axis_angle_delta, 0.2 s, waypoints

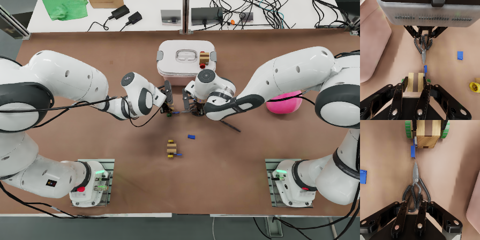R 371 -65 14, 0 0 -100, 99 12 0, 25. L 376 109 49, 5 -42 -91, -99 -12 0, 44. Camera -8 36 932, 32 1 -95, -1 -100 -1

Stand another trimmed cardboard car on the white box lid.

right position: 0.0 0.0 0.2; rotation: 0.62 -0.56 -0.56 0.1; gripper: 3.8
left position: -0.1 0.2 0.5; rotation: -0.03 -0.13 -0.99 0.1; gripper: 0.4
